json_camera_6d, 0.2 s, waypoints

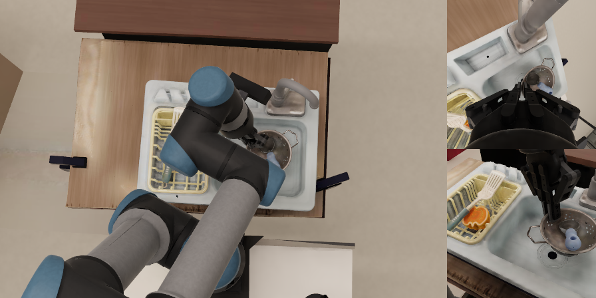R 56 -18 1452, 28 33 90, 80 44 -41, 7. Camera 1539, 1 -15 -99
{"arm": {"position": [0.056, -0.018, 1.452], "rotation": [0.530, -0.836, 0.139, 0.799, 0.438, -0.411], "gripper": 0.007}}

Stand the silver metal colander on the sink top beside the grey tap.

{"arm": {"position": [0.048, -0.022, 1.439], "rotation": [0.448, -0.883, 0.138, 0.842, 0.365, -0.397], "gripper": 0.000}}
